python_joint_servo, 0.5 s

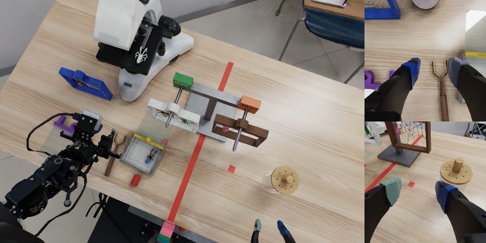R joints -49 58 -18 95 38 -4 53, 178 -207 172, 88 40 -25, 41 -91 -1, 42. L joints 20 -44 14 95 -46 16 13, 246 256 87, 70 -1 -72, 1 -100 2, 33. Camera 160 -3 820, 25 10 -96, 38 -93 0
right.servo_j([-0.853, 1.018, -0.311, 1.660, 0.664, -0.065, 0.924])
right.gripper.move(0.042)
left.servo_j([0.350, -0.775, 0.245, 1.667, -0.796, 0.272, 0.229])
left.gripper.move(0.033)

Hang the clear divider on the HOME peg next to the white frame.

right.gripper.move(0.040)
left.servo_j([0.162, -0.978, 0.207, 1.395, -0.988, 0.009, 0.642])
left.gripper.move(0.042)
